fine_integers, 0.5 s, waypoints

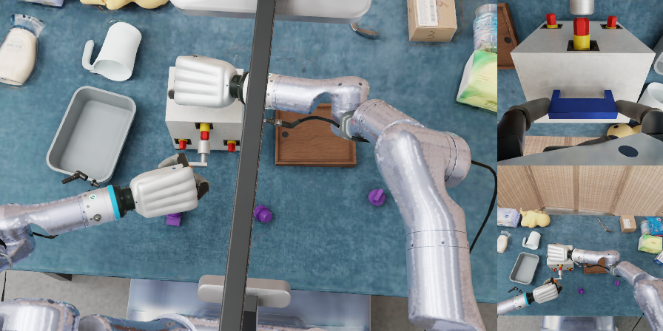R 460 112 191, 31 2 -95, -7 100 0, 68, tips 1 90 126, -10 148 141, -17 88 82, -34 80 76, -54 84 76. L 311 134 139, 54 -14 -83, 4 -98 19, 19, tips -10 102 117, 7 119 145, 12 80 78, 30 77 73, 48 81 67. Camera 2 -10 1221, 30 3 -95, 9 -100 0
45979,11208,19137,-978,28239,168,6829,74,8975,12599,-978,14829,14119,-1654,8783,8202,-3376,7963,7553,-5374,8423,7565,31101,13382,13930,28491,1422,8324,1947,-1002,10155,11750,745,11904,14539,1232,8036,7764,3046,7682,7269,4773,8127,6662

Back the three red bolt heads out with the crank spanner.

45979,11208,19137,-972,28233,190,2282,71,8941,12630,-980,14765,14122,-1654,8783,8202,-3376,7963,7553,-5374,8423,7564,26333,10512,6520,28100,147,7905,0,-992,10119,11824,746,11878,14531,1232,8036,7761,3046,7682,7269,4772,8127,6661
